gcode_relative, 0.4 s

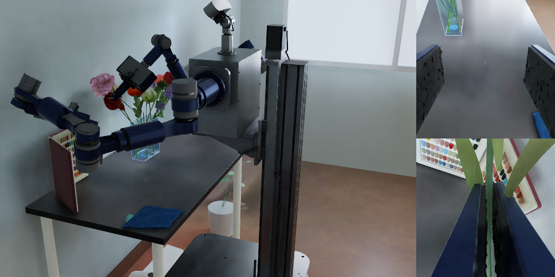R 519 39 366, 47 58 -66, 88 -34 33, 3. L 456 310 345, -9 -88 -46, -100 9 1, 51. Base. Camera -493 1564 844, 35 -87 -34, -93 -37 0

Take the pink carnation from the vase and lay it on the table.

T1 G91 G1 X2.3 Y8.1 Z-15.7 A-1.2 B6.5 C-1.3 S1.3
T2 G91 G1 X0.0 Y0.0 Z0.0 A0.0 B0.0 C0.0 S51.8
